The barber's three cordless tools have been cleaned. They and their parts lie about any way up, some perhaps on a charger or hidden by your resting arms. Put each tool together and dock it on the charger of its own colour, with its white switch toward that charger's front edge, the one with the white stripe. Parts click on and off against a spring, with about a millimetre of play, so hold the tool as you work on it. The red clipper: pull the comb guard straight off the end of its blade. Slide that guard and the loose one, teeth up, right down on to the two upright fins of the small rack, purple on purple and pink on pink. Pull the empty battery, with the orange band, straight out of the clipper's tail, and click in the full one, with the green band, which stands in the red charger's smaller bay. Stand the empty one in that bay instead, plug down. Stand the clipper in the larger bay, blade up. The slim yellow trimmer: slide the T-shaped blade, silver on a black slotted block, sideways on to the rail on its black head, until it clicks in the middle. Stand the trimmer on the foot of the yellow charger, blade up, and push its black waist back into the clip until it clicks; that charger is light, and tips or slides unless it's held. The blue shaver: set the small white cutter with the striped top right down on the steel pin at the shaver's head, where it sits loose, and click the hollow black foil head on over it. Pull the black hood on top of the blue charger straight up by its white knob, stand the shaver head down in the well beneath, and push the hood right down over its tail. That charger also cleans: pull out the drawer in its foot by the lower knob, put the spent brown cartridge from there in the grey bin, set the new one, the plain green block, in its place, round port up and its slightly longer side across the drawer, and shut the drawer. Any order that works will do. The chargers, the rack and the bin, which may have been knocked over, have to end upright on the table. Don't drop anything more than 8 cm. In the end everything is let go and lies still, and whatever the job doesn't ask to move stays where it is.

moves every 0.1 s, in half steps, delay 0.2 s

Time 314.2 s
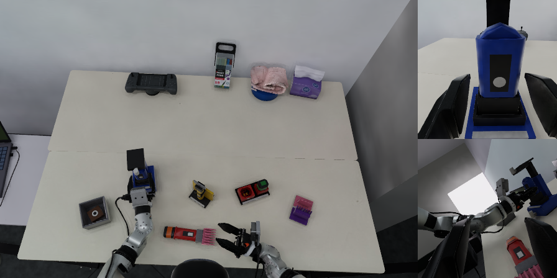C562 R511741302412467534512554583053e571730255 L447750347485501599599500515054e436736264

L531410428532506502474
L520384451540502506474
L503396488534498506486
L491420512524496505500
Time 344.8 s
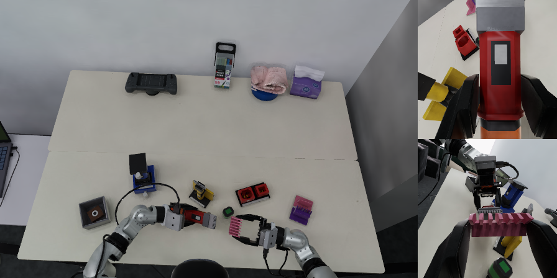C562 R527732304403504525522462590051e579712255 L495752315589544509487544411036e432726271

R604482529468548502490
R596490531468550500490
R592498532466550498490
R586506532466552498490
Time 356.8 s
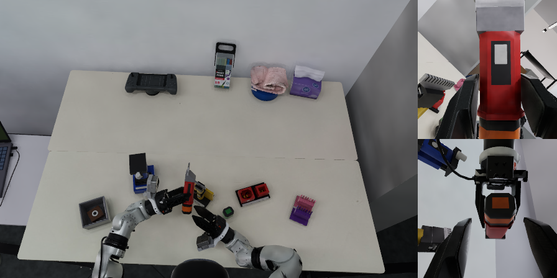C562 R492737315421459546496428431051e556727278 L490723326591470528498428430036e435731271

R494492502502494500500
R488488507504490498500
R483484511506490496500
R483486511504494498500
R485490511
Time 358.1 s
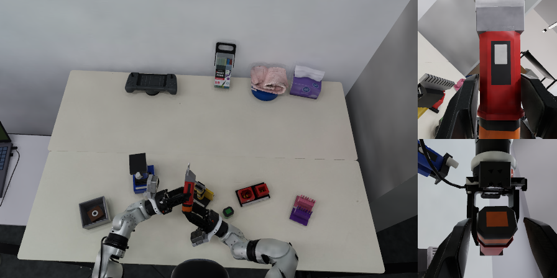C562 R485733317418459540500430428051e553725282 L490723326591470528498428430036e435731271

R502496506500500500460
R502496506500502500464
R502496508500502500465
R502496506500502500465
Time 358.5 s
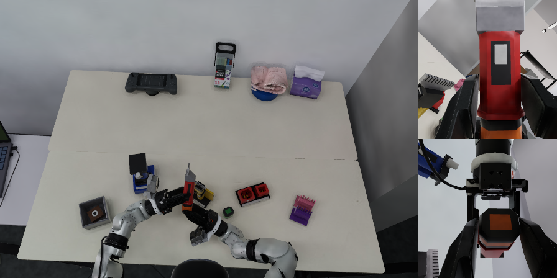C562 R485733317417460539500430428036e553724282 L490723326591470528498428430036e435731271

R502496506500502500465
R502498504
R502498504
R502498504
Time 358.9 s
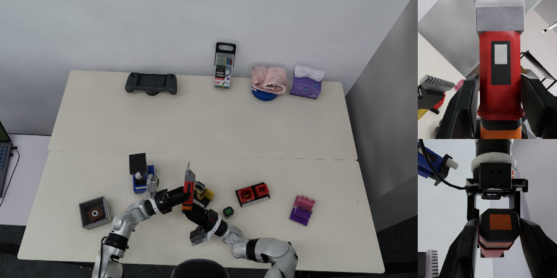C562 R485732317417460539500430429036e553724282 L490723327591470528498429430036e435731271

R502498504
R502498504
R502498504
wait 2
R500504496 L500500502
R498508490500500500490 L500496504
R497516484 L500494506
R495526474 L500494506
R492530468 L498492508
R490530466498494498490 L497486512504496498490
R490530464498492498490 L495482514506494496490
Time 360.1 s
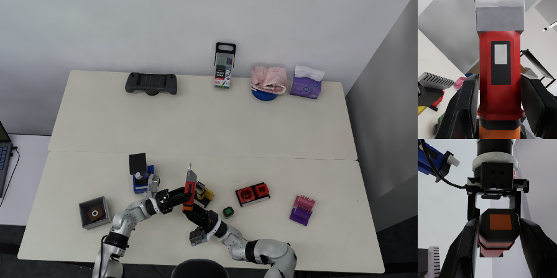C562 R486733317419458542498431428036e552725282 L491724326592472527497427432036e436730271

R488528467496490498490 L495480514508492496490
R491522472498492498490 L494482510506494496490
R491522470498492498490 L494482510506494496490
R488524467498492498490 L494484510506496496490
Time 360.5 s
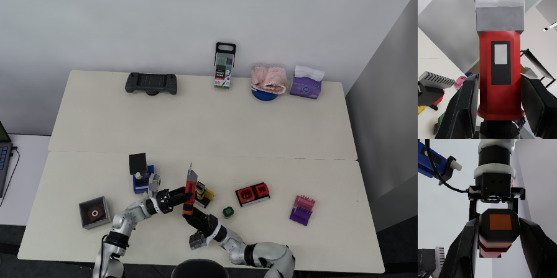C562 R486736315419459542498431428036e552728280 L491724327592472527497427432036e436730272

R488524467498492498490 L494484508506496496490
R487518471498490500490 L496492506
R489514475498490500490 L498496502
R489510477498490500490
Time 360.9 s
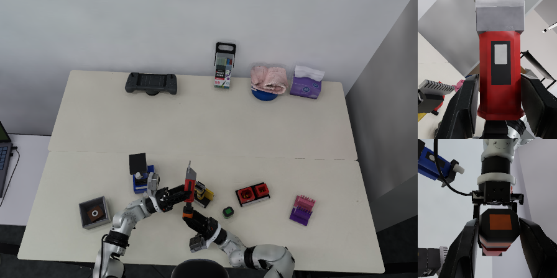C562 R486739313419460543497430428036e552729279 L490722328591470528497428430036e436730272

R489508477498490500490
R489508477498490500490
R489510477498490500490
R491506482498492500490
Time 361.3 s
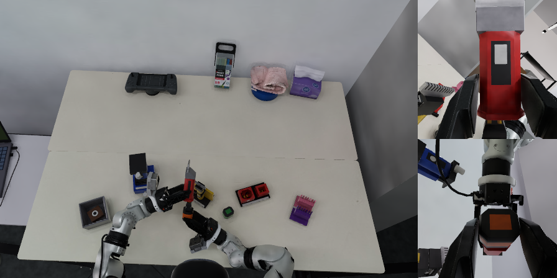C562 R485739313419460543497431428036e551729279 L490722328591469528497428430036e436730272

R493504488
R496502494
hold
hold
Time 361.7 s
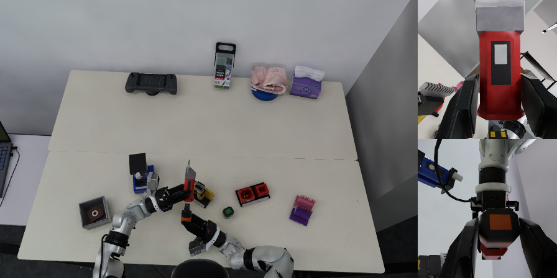C562 R484740310418460540499430429036e551730279 L490722328591469528497428430036e436730272

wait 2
R514498501488504509490
R526496503477506517490
R543492514461510528490
R551488524456514534490
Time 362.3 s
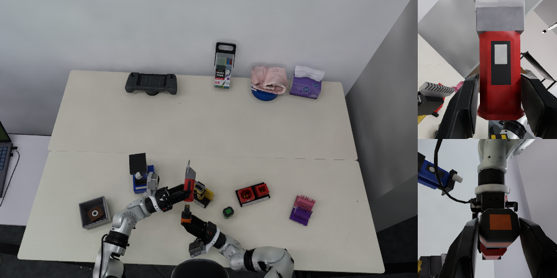C562 R485740309418460541501428431036e552730278 L490722328591469528497428430036e436730272

R555488529452514536490
R554486531452514538490
R556488533450514538490
R556488533450514540490
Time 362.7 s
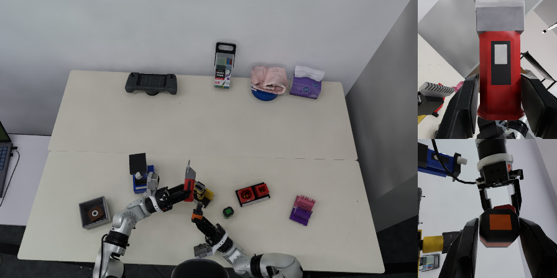C562 R494739312429459557511413451036e558730274 L490722328591469528497428430036e436730272

R558490535450514538490
R556490537452514540490
R556492537450514538490
R556494537450514538490
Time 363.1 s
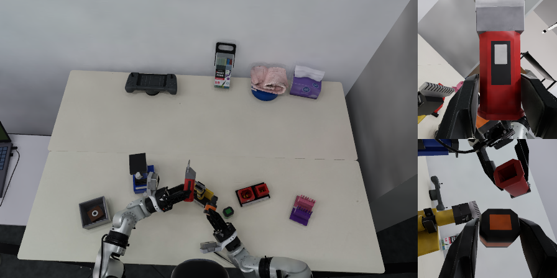C562 R505737319445465576529407479036e564728270 L490722328591469528497428430036e436730272

R556496537450514538490
R556498537450514540490
R556498539450514540490
R558498539452514540490
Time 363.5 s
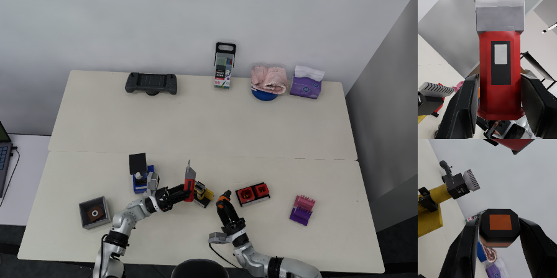C562 R514737324457478587545411500036e569724268 L490722328591469528497428430036e436730272

R556500539452512540490
R558502539452514540490
R558504539452514540490e517478483
R558504541452514540490e513480485
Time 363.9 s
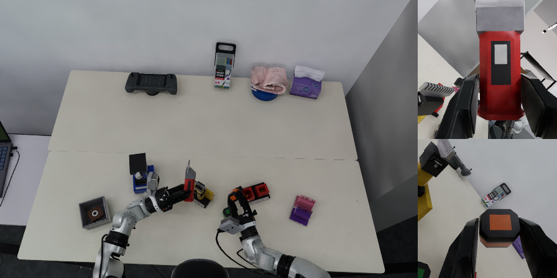C562 R525738332468500595566428522036e573719265 L490722328591469528497428430036e436730272

R562506543454516540490
R562506545454516540490
R562512543454516540490
R562514545456516540490
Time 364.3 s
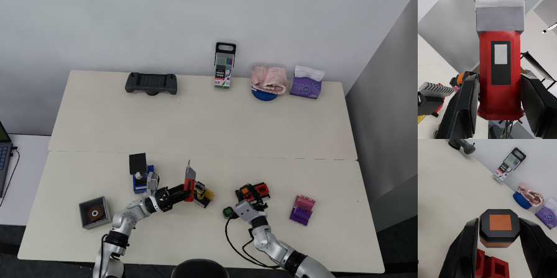C562 R535742338473523594581452535036e575715263 L490722328591469528497428430036e436730272

R566526543456518538490
R566532543456518538490
R558536535462516532490
R550536530469514528490
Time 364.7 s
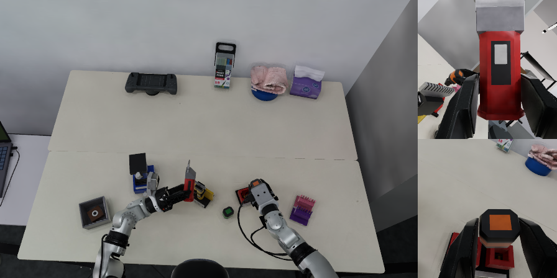C562 R544748344474543586591481537036e575713265 L490722328591469528497428430036e436730272

R533518518485510517490
R521500511494508510490
R512488507500504504490
R510488508
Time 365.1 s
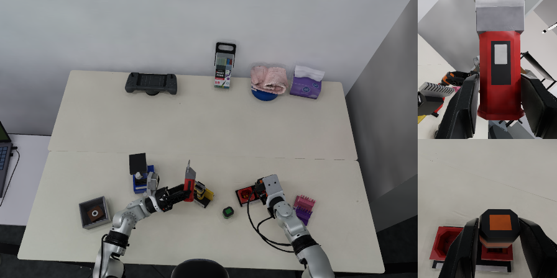C562 R549754347473552581594495535036e573715268 L490722328591469528497428430036e436730272

R510488508
R508488506
R506488506
R502488506
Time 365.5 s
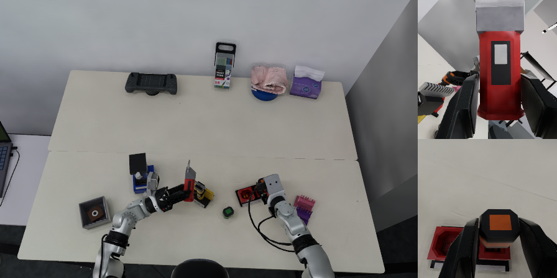C562 R550754347473553581594496534036e573714269 L490722328591469528497428430036e436730272

R502492504
R502494502
hold
hold
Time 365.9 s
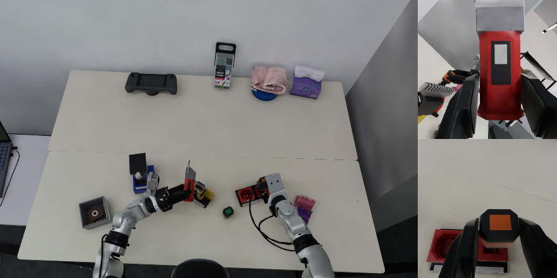C562 R551753348473552581594497533036e573714268 L490722328591469528497428430036e436730272

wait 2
R500500494500504502490
R499500488502506502490
R497504486502506502490
R495510488
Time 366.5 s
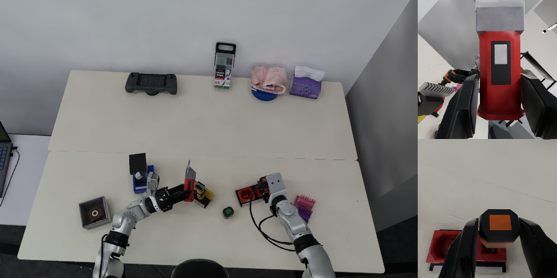C562 R551753348474551582595497532036e573714268 L490722328591469528497428430036e436730272

R498508494
R498508496
R498510496
R498514496
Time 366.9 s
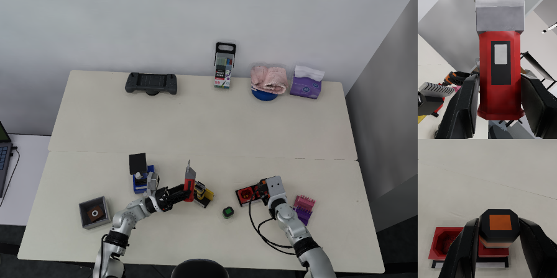C562 R551753346476550583595497530036e574714267 L490722328591469528497428430036e436730272

R498518496
R500520498
R500518496
R500514496
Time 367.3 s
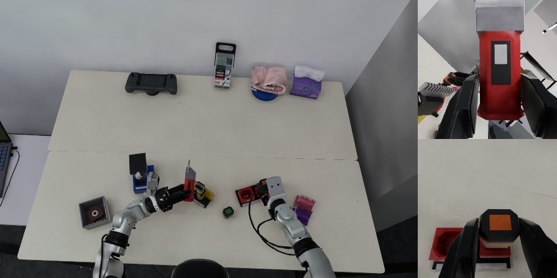C562 R551754346476550583596498529036e574715267 L490722328591469528497428430036e436730272

R500512494
R500512494
R500512494
R500512494
R500512494
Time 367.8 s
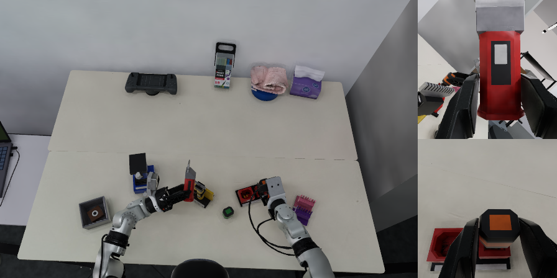C562 R551755347476549584596498529036e574716267 L490722328591469528497428430036e436730272

R500510496
hold
hold
hold
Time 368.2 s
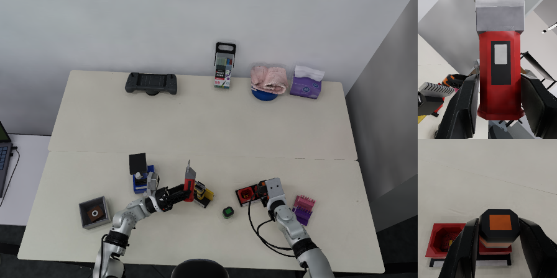C562 R551756346476550583596497529036e574716267 L490722328591469528497428430036e436730272

hold
R500508500
R500518500
R500522502
R500522502500498500490
R502514502
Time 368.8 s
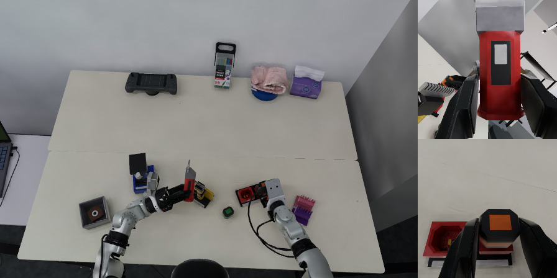C562 R551758346476551583596498529036e573717267 L490722328591469528497428430036e436730272

R500506500
R500500500500500500515
R500500500500500500515
R498500500500500502512
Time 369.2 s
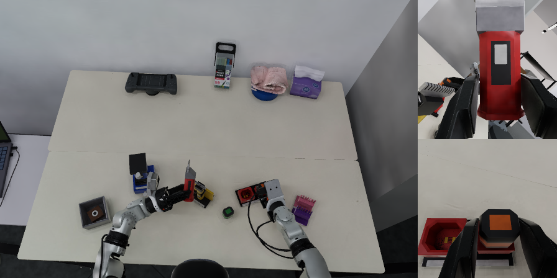C562 R551760346475551583595498530037e572718267 L490722328591469528497428430036e436730272

hold
hold
hold
hold
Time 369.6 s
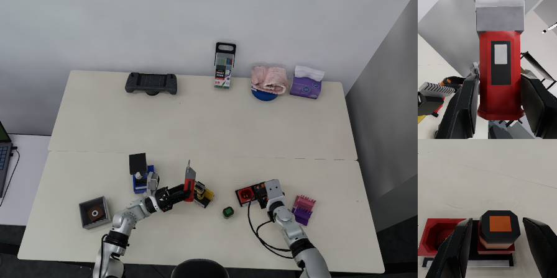C562 R551760346475551583595498530049e573718266 L490722328591469528497428430036e436730272

R505492486 L498496506508488508490
R509484474 L497492514517478515490
R508478468 L493492516525466525490
R499474472 L491494514532460530490
R497482484 L489498511534458532490
R496488496 L488496509536458532490
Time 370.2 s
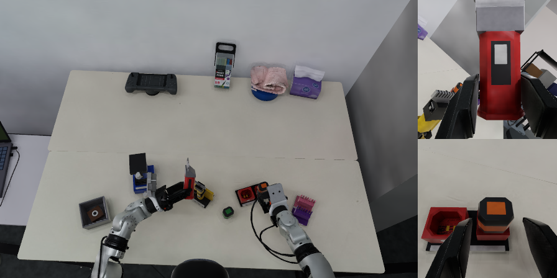C562 R553759341475552582595497530049e575716264 L490721330589475538514436425036e435731269

R496492502 L486500507536456534490
R498496502 L486502503538456534490
R498494502 L484502501538456534490
R500494502 L486504501538456534490
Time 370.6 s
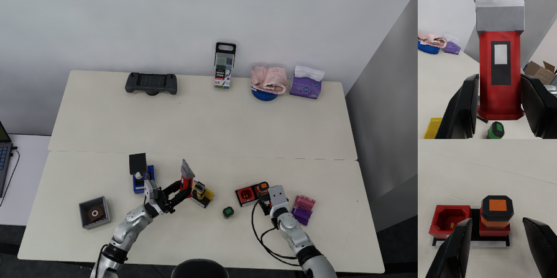C562 R553758340475551582595498531049e576715262 L488722331580484558548459422036e433733263

R481480479500500506500 L488506497536458534490
R462464458501500512500 L488508495536458534490
R423452442499498524500 L488510493536458534490
R399446441499498530500 L488512493536458534490
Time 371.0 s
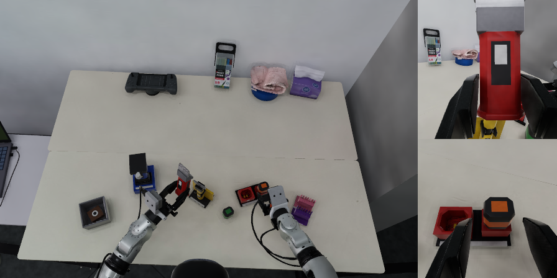C562 R552756338475551582595499530049e577714261 L485723331567486572570483431036e433735258

R383444446500498534500 L488514491536458536490
R377446450498498536500 L489514489534458536490e523524475
R378450454496498536500 L489514487534458536490e525526477
R380450454494498536500 L489516487534458536490
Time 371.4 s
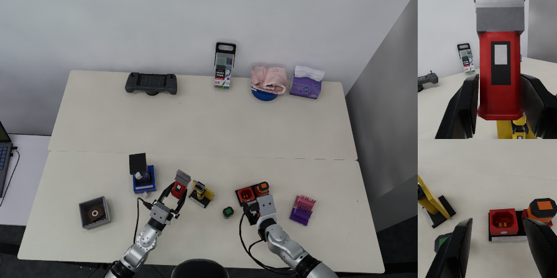C562 R536747329467546583594514530049e578711258 L483725330550482585586511451036e435738255

R382446458494498534500e468558536 L487518489534458538490
R384446460492496534500e454564544 L489522487534458536490
R384444464492494532500 L491520484534460536490
R388446469492494532500 L491520482532460536490
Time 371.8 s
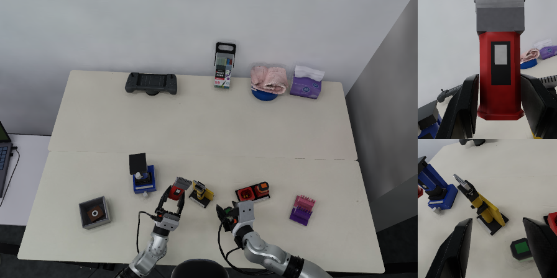C562 R511736321455538581587540530049e572720265 L480727329529470591591539484036e440742252

R393458487489492531500 L491520484532460536490
R400472503489494529500 L491522484530458537490
R425494522491496520500 L497518486526466533490
R443510529493498512500 L499512488521472527490
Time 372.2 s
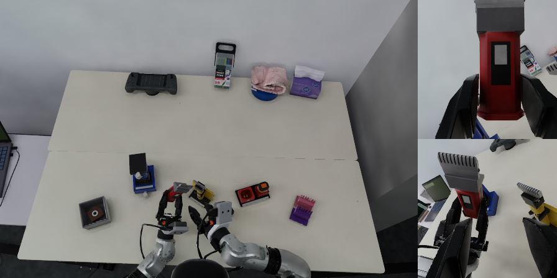C562 R493726318445531577576556532049e561728273 L477730328514459590583555512036e444745251

R473512525e470514505 L504506490513486517490
R485506511e482512501 L508506492506496510490
R496500502 L510502492
L510504494
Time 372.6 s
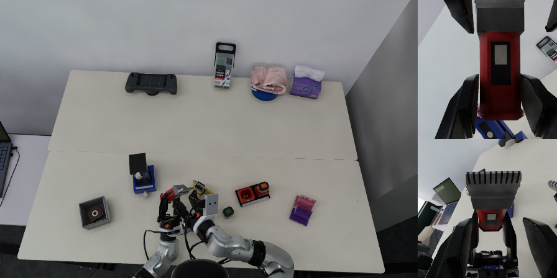C562 R485727323442530575571564529049e552730278 L476731327506450587572563531036e447746252

L510502494
R496500498 L510502494
R496500498 L508502496
R496502496 L506502496
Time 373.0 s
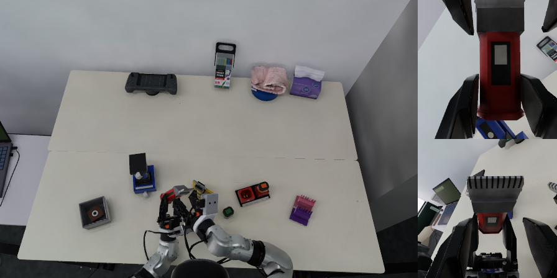C562 R485726323442530576571564530049e552731278 L476731326507450586571563531036e447746252

R498502496
hold
hold
hold
